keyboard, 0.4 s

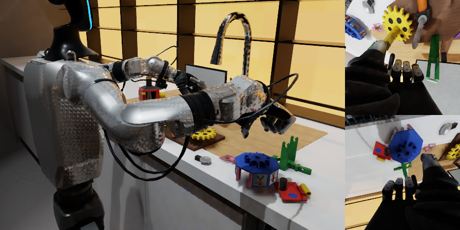R 191 249 595, -13 90 42, -89 9 -45, 52, tips -10 -63 143, -9 -129 145, 3 -82 91, 19 -84 92, 32 -91 85. L 76 253 829, 27 81 -52, 92 -6 40, 26, tips -3 82 138, -2 123 140, 6 89 85, 19 95 84, 32 100 78. Camera 378, 0 33 94, 100 0 0

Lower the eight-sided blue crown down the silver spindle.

R> d2 f14 s6 k6 e1 j1 z5 L> z4
